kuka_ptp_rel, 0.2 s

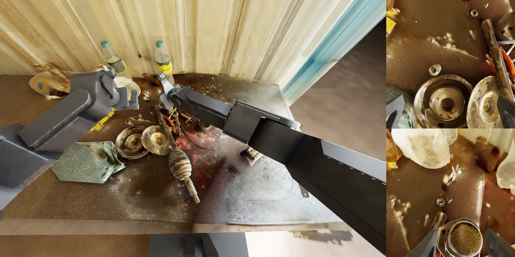R joints -46 -1 68 -60 -42 -10 29, 657 162 115, 58 59 -57, 72 -70 1, 50. L joints 31 -45 -43 109 40 51 -88, 537 291 180, 32 5 -95, 14 -99 0, 99. Torso joints 60. Base. Camera 218 30 572, 50 -1 -87, -1 -100 0

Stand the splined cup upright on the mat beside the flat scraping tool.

R: PTP_REL {A1 -0.17, A2 -0.43, A3 0.01, A4 1.34, A5 -0.04, A6 0.20, A7 -0.28}
R: GRIP(47.1)
